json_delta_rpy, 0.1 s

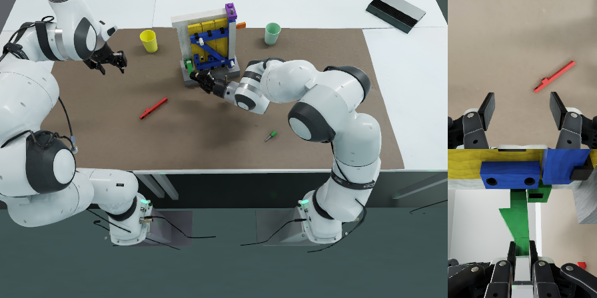R 512 130 130, 47 88 0, 0 0 -100, 16. L 451 425 234, 11 1 -99, 8 -100 0, 69. Camera -226 3 1034, 40 0 -92, -1 -100 0

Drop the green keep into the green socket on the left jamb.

{"right": {"position": {"x": -0.1, "y": -0.4, "z": -2.4}, "grip": 0.00}, "left": {"grip": 0.79}}
